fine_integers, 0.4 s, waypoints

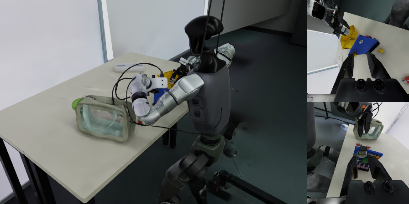R 221 -100 142, 8 95 -29, 97 -1 24, 21. L 232 19 147, 6 -82 -58, -40 51 -76, 28. Camera -434 949 760, 51 -69 -52, -80 -60 0
22133,-10009,14218,-13423,-15933,-12610,2127,23218,1933,14682,5841,-26119,13735,2755

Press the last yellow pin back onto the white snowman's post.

21917,-9556,9941,-16764,-14584,-10318,864,23219,2172,12079,10150,-23947,12905,2842
